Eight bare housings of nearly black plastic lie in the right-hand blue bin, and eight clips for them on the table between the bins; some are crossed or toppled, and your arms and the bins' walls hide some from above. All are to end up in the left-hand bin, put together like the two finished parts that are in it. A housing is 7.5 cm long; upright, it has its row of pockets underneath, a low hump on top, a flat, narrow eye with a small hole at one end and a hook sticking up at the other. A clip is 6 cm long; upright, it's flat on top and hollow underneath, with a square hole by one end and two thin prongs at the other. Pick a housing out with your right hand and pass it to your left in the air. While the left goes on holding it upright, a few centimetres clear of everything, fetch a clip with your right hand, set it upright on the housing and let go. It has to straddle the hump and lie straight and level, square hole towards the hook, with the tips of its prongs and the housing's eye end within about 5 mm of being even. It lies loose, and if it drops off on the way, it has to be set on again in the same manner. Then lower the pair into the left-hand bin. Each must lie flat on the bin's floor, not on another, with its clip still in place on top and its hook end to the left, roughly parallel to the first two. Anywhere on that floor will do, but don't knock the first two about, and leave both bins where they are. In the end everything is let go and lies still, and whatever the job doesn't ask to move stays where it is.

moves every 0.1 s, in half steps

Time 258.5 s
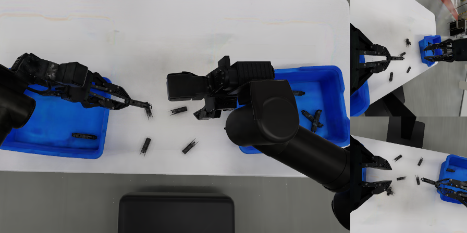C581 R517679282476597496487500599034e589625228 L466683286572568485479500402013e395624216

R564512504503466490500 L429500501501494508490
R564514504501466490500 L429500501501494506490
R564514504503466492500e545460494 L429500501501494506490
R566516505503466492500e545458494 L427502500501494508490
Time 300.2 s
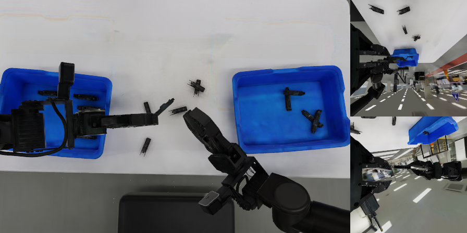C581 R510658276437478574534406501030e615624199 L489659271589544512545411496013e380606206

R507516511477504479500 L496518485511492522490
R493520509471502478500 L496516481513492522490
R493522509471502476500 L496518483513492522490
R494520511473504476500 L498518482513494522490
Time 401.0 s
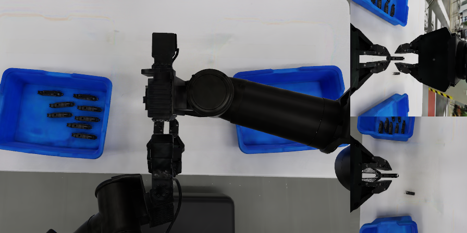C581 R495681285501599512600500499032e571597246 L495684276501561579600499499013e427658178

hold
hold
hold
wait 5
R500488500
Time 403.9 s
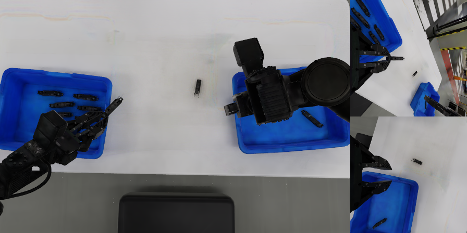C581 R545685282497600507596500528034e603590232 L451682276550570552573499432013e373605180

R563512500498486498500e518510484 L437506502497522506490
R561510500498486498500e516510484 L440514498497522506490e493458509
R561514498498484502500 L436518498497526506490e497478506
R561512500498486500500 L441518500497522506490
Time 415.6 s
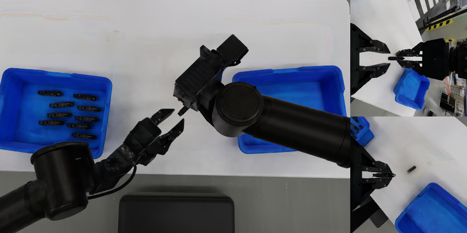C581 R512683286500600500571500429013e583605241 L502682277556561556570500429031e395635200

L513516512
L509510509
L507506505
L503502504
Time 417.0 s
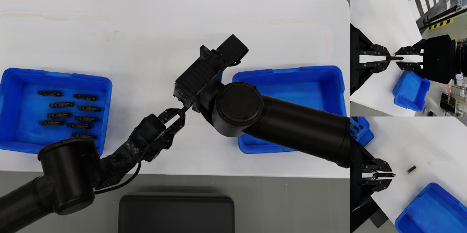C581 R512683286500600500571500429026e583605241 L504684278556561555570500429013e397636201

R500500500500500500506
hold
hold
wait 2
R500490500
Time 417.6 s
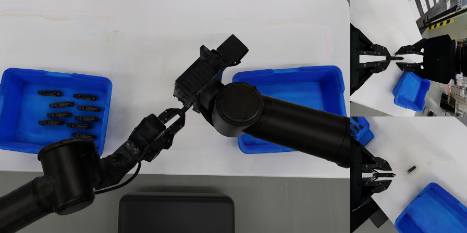C581 R512682286500600500571500429029e583605241 L504684278556561555570500429013e397636201

R500478500
R499460504
R499448504
R499466504 L496500499500516500490
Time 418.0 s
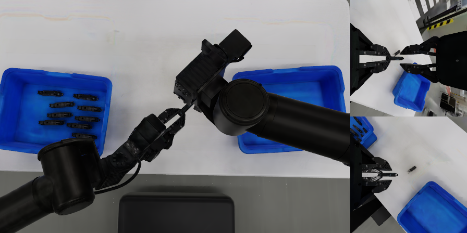C581 R513676286500600499571499429029e584603241 L504684278556561555570500429013e397636201

R497486504 L490500497500534500490
L481500506502538502490
L483500504502538502490
L486500502500536500490
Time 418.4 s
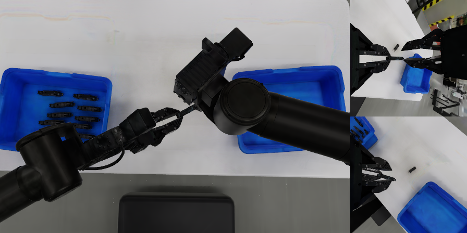C581 R512675286500600500571500429029e584602241 L503684277571561535545500411013e392628205

L483502504500536500490
R504516513506488497500 L485502504502538500490e492468529
R509534525511476491500 L483500504502538502490e498470532
R514544528512472487500 L481502504502538502490
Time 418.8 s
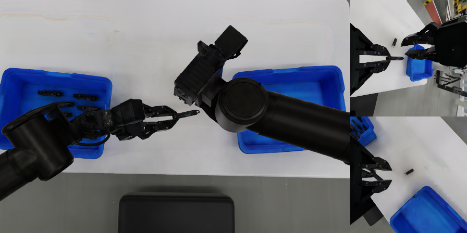C581 R513679289503600505578501438029e584602241 L500684276578561514518500402013e391623211

R514542530514472488500 L485500504500538500490
R514542530513470490500 L488502502500536500490
R512542528513470490500 L487500504502536500490
R514542528515472492500e495488505 L488500502500538500490
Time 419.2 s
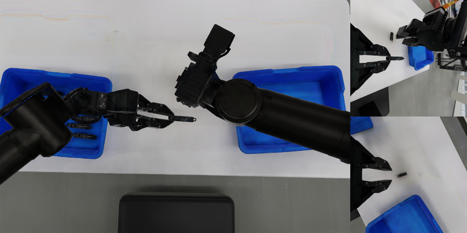C581 R515686295508599515588501453029e582602242 L498684275579561494493500400013e394622216

R512542528515470492500e495488505 L487500504500538500490
R518540529515472490500 L487500506502536500490
R513536524513476494500 L487502506502532500490
R508528515509482495500 L491502505500522500490e528492532
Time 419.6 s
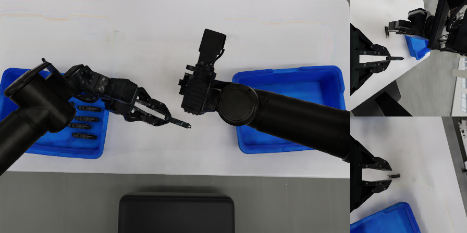C581 R518694301507596528596501473029e582601242 L495684275574561472464500407013e402623224

R507524509504488497500 L493502505500514500490e521490525
R503524506504492499500 L494500501500514500490
R503522504502494498500 L498500500500512500490
R502522500500494498500 L498500502500510500490
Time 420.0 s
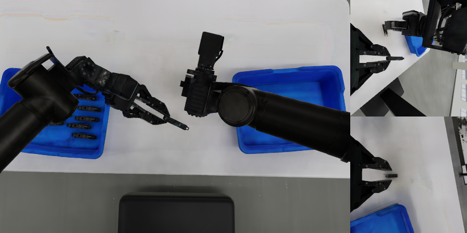C581 R518698303507595532598500478029e581602242 L494684275571561465456500410013e406622228

R502518502502496500500 L498500502500508500490
R502518500502496500500 L498500502500508500490
R504520501502496498500 L498500500500510500490
R504516501 L498500502500508500490
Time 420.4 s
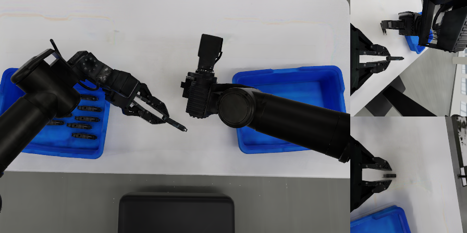C581 R519701304506594534598500481029e581603242 L494684275569561460450500413013e409622230

R500510498
R500506498
R500504498
R500504498
R500504498
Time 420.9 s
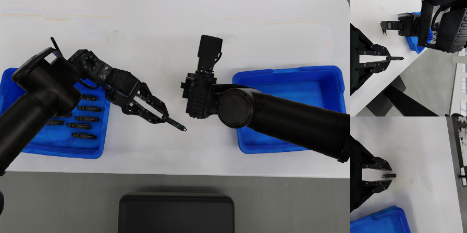C581 R519701304506594534598500481029e581603242 L493684275568561460449500414013e410623230

hold
hold
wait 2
R502518500500498500500
R502534500
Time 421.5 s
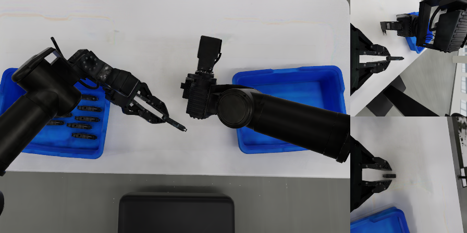C581 R519704304506594534598500482029e580604242 L493684275568561460449500414013e410623230

R504536497
R502528498
R502518500
R500514500
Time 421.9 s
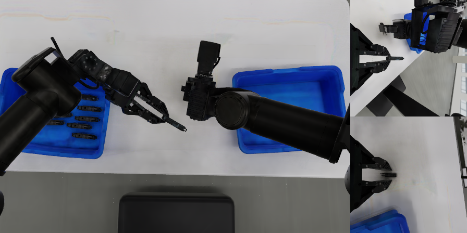C581 R519708304506594533598500482029e579607242 L493684275568561460449500414013e410623230

R500506500
hold
R502500502500500500471
R502500502500500500471
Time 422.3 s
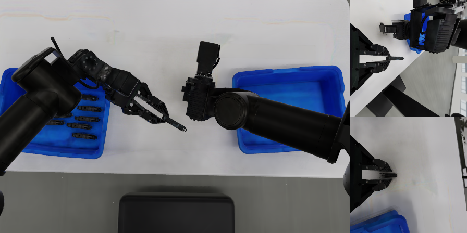C581 R519709304506594533598500482017e579607242 L493684275568561460449500414013e410623230

R500498502500500500480
R498500500500500500488
R500500500500500500488
R500500500500500500488
R500480498500498500490
R503460496500496500490
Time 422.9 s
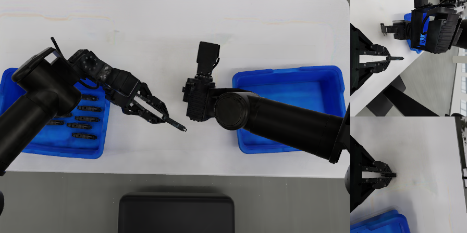C581 R519708303506594533599499483013e580606242 L493684275568561460449500414013e410623230

R506450489502482500490
R509452479502472502490
R514458470500466500490e552472485
R516458468500464500490e551474483
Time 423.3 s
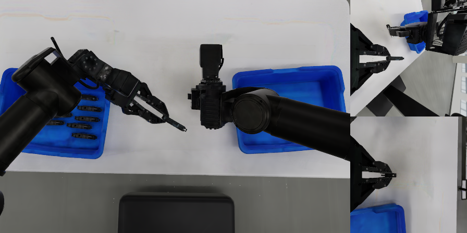C581 R521700298500594533600499501013e587600240 L493684275568561460449500414013e410623230

R510456467500464502490
R512454469502464500490
R512456467502464500490
R515460466500464500490
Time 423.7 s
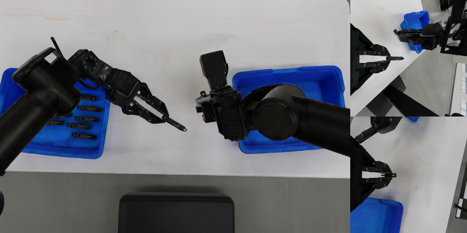C581 R522692290490594532596501528013e596594237 L493684275568561460449500414013e410623230

R516458468500464498490 L520500499
R514458470502464498490 L540500499
R514458468502464500490 L553498499
R515458466500464500490 L548498500
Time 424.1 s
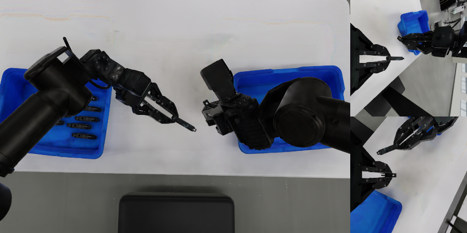C581 R525684281481595527583501555013e603586233 L501684275568561460449500414013e414623232

R514458468500464498490 L548498500
R514456470502464500490e527482477 L549498498
R512456469502464500490e527486475 L549498498
R512456469502466500490 L548500500
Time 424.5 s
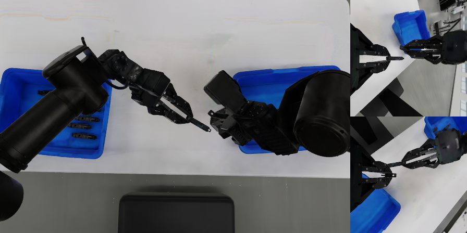C581 R528677273476595520566501575013e608582229 L511684275568561460449500414013e419624234

R508458469502466500490 L546500500
R509462477502470500490 L540500501e519492513
R506470483502478500490 L528500502e513490512
R500492498502490500490 L512500502
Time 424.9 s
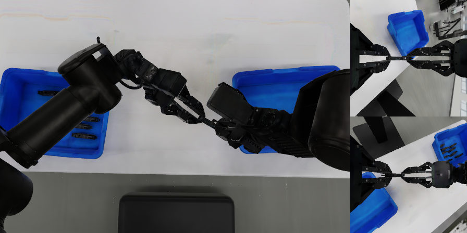C581 R530671268472595516551501586013e611579226 L518684275568561460449500414013e423623237

R495510505
R491518505
R494518503
R496514503
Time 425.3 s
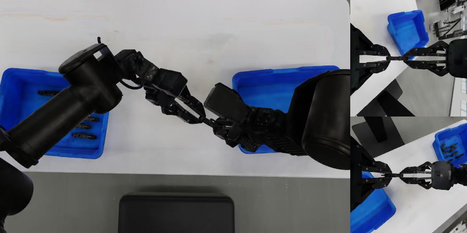C581 R529673269472595516550500587013e610580227 L518684275568561460449500414013e423623237

R496514503
R493514505
R496512503
R498506502
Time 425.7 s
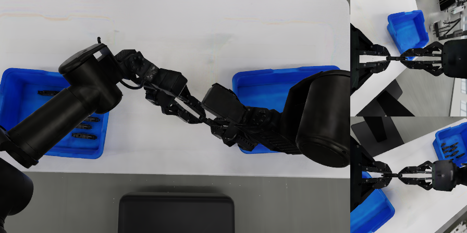C581 R528676270472595516550501587013e609581228 L518684275568561460449500414013e423623237

hold
hold
hold
R497504506502502500490
R493508507502504502490
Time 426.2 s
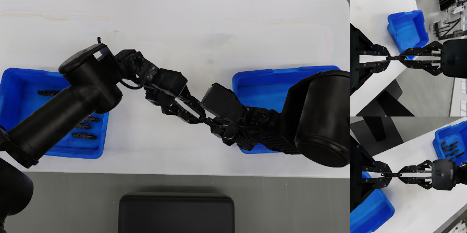C581 R527677271472594517551500586013e608581228 L518684275568561460449500414013e423623237

R492510503
R496510501
R498508502
R500506500
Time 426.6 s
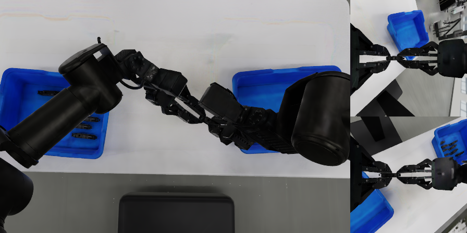C581 R526678271471594517552500586013e608582229 L518684275568561460449500414013e423623237

R498506500
R498506500
R500504500
R502502500
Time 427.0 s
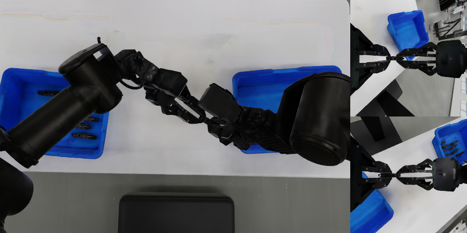C581 R526679271471594517552500586013e608583229 L518684275568561460449500414013e423623237

R500502500
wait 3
R500500502500500500522
R500500500500500500522
R500500500500500500519
R500500500500500500508
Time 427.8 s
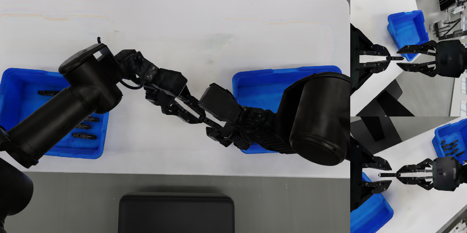C581 R526679271471594517552500586032e608583229 L518684275568561460449500414013e423623237

hold
hold
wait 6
R502488498
R507478495
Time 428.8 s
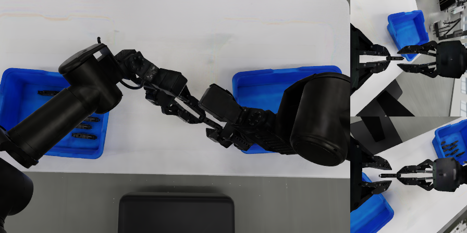C581 R526678270471594516552501586034e608582228 L518684275568561460449500414013e423623237

R512462498
R514452498
R521458497502500500506 L470500498502496502490
R527468495502500500506 L440500496503492504490
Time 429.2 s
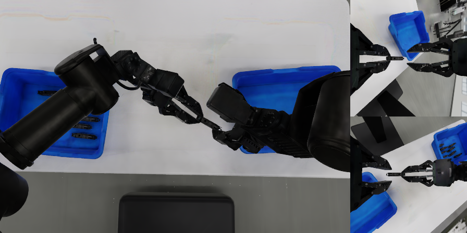C581 R530671269471594517552501586036e611579225 L514684275568562462451500413013e420622236

R531474496502500500505 L426500496501492504490
R520482501 L459498492
R520482499 L459498492502496500490
R527480494 L445496491502494502490
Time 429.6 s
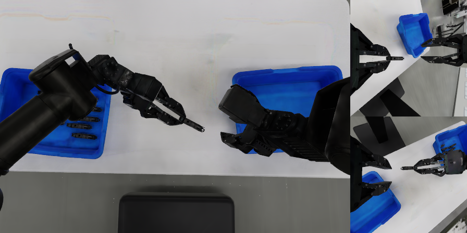C581 R535668267471594517551501586039e615578221 L503684274568564465455500411013e410620232

R533476496 L426498494501492504490
R520482499 L458498494
R520482501 L456498494502496502490e468478486
R527478495 L444496493502494502490e458474480
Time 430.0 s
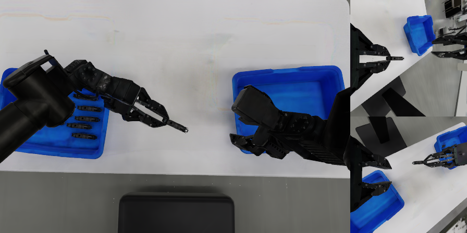C581 R540665266471594517551501586039e618577216 L491683274569566469459500409013e401617227

R533474496 L424500496501492504490
R520482499 L458500494
R520484501 L458500494502496502490
R527480495 L443498492502496502490
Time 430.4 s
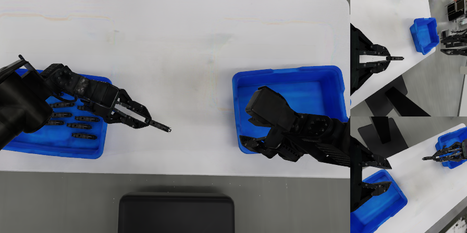C581 R545662265471594517551501586039e621576212 L480683273568568473462500407013e394614222

R533474496 L424500494501492504490
R520482499 L456498494
R508490503 L458498494502496502490
R500496502 L444498493502496502490
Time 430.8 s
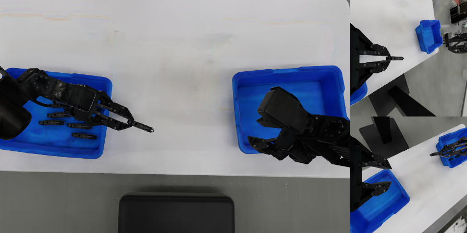C581 R548660264471594517552500586039e623576208 L470683272568569475465500406013e388611218

R500496502 L426500496501492504490
R502496502 L456500496e482478485
R502496502 L456498494500496502490e484478486
L440498494502496502490
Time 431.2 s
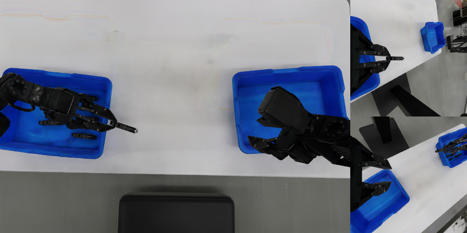C581 R548659264471594517552500586039e623576208 L457682271567571479470501405013e383606213

L424498498501492504490
L454502496499494504490
L456500496500496502490
L442500494500494502490
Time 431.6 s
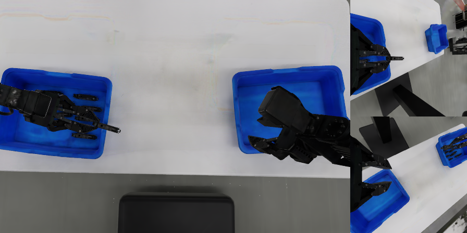C581 R548659264471594517552500586039e623576208 L445682271567572482474500403013e380604208

L422502496501492504490
L452500496
L454508496499496504490
L444514495499494504490
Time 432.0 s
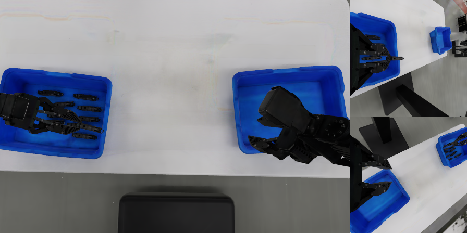C581 R548659264471594517552500586039e623576208 L434683270566574485478501403013e378602205

L424518494501490504490
L454512494
L456516494499496504490
L446520495499496504490
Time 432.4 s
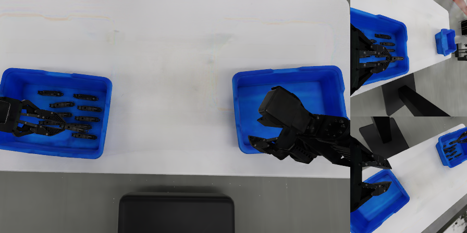C581 R548659264471594517552500586039e623576208 L423685270564576489482501402013e377602202

L428528492499492504490
L452518494500494502490
L452518494497496504490e501498506
L446520495499496504490e505502511
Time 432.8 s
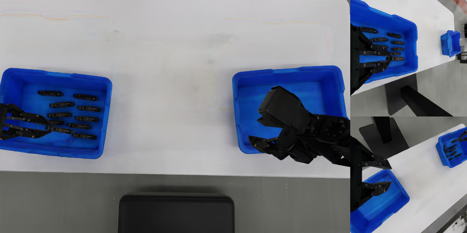C581 R548659264471594517552500586039e623576208 L411689269563577491486500401013e377603203

L438522496499494504490
L454516498500494502490
L468524496
L476526495500498502490
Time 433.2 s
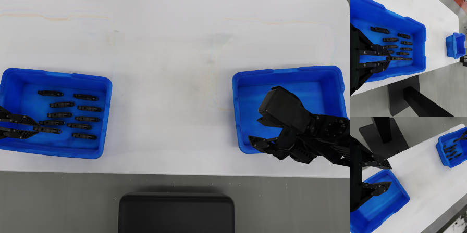C581 R548659264471594517552500586039e623576208 L403693269562578494489501401013e379605204

L482526496
L484520498
L490516497
L490514497500498502490
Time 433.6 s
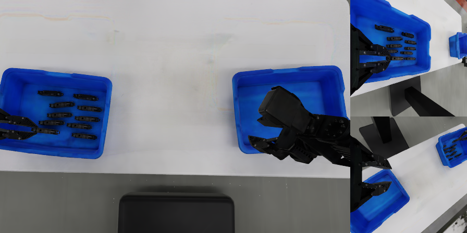C581 R548659264471594517552500586039e623576208 L400696268562578494490501401013e380608206

L490514497
L490514497
L490514497
L496510497
